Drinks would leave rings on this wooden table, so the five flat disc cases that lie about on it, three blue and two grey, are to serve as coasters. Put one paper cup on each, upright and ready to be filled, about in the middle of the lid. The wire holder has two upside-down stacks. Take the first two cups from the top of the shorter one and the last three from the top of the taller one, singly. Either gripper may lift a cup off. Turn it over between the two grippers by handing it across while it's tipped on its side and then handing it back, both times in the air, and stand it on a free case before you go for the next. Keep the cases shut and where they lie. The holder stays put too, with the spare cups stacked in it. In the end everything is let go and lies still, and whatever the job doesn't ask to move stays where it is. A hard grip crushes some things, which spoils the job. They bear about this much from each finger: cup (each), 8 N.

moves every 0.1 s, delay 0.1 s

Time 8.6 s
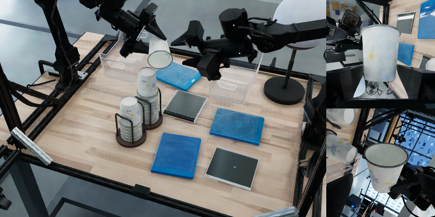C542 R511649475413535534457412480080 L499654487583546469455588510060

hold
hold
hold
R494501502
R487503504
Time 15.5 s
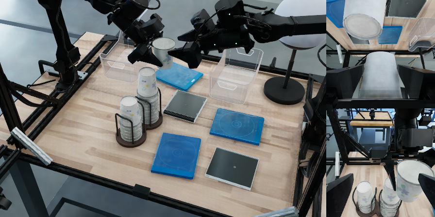C542 R509644475411535531533501594079 L503671496571565473535501594062

L505510522
L505509522
L506511527
L507514534501500500500
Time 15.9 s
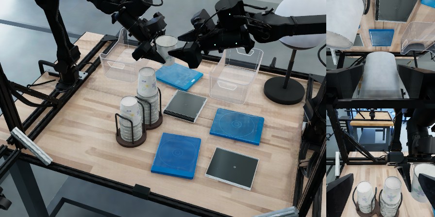C542 R509644475411535531533501594079 L505675507571565473534502594062

L504509522
L505509522
L506511528
L507514535500499500500
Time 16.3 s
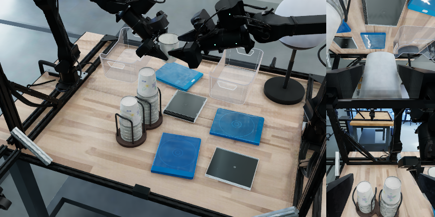C542 R509644475412535531533501594079 L508679518571565474533501594062

L505509522
L505510521
L506512527
L508515534500499500500
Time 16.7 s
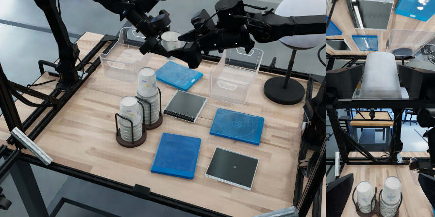C542 R509644475412535531534501594079 L510684528572565474533502594062

L505509522
L505510522
L506513528
L507515535501499500500
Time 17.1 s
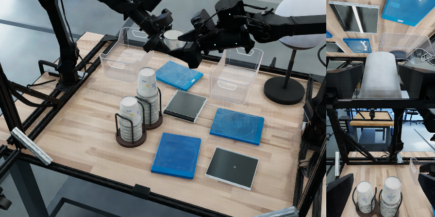C542 R509644475412535531534501594079 L512688539572564475532502595062

L505509522
L505513520
L506519523
L506524529
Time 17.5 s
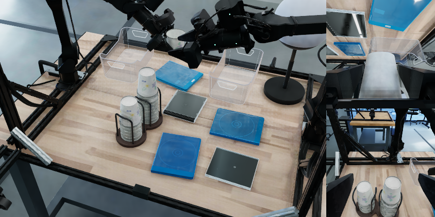C542 R509644475412535531534501594079 L514693549572564476531501595062

L504516518
L503520513500499500500
L503529511
L502536513
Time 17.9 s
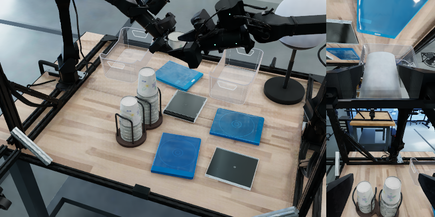C542 R509644475412535531534501594079 L516702556573564476530501595062

L501523509
L500520504
L500522501501500500500
L500524500
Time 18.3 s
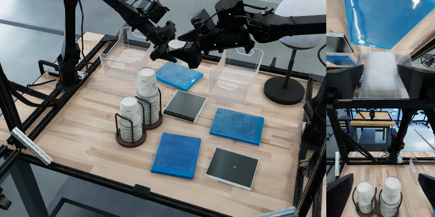C542 R509644475412535531534501594079 L516712559573564476530501595062

L500519500
L500515501
L500511501
L500510500
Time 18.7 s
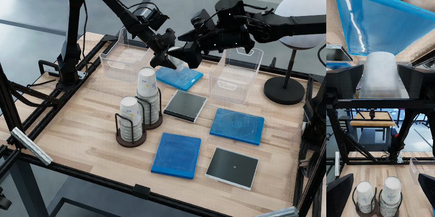C542 R509644475412535531534501594079 L516719560573564477530501595062

L500508500
L500507500
L500506500
L499506500
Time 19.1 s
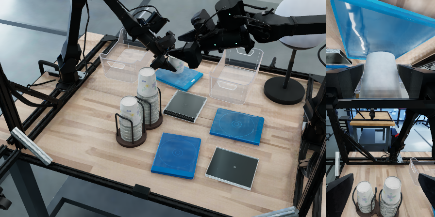C542 R509644475412535531534501594079 L516722560573564477530500595062

L500505500
L500506500
L500504500
hold
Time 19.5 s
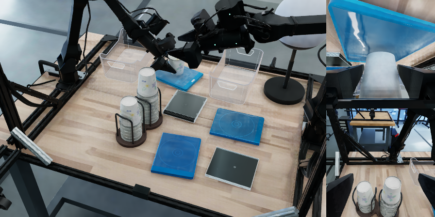C542 R509644475412535531534501594079 L516724560573564477530500595062

hold
hold
L500505500
L500508500
R496505499500502499500 L499505500500499501518
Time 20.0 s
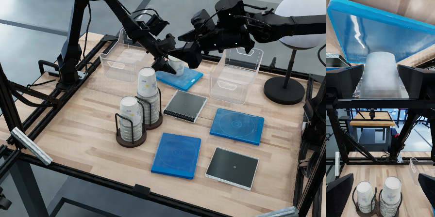C542 R509644475412535531534501594079 L516725560573564477530500595062

R493511498499504499500 L498499500500499500518
R488521496499506498500 L494487502500500500512
R484528494499506498500 L491477503
R486525495499505498500 L492478503
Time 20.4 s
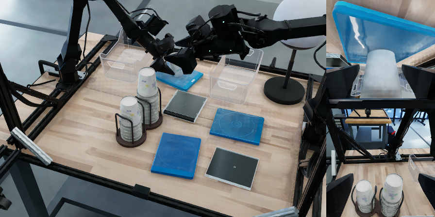C542 R506650474414537536539501592079 L514723560573565477529501596079

R486524495499504498500 L490475502
R485525495499505498500 L488469502
R483527495499506499500 L487466502
R483527494498505499500 L487467497495497499500
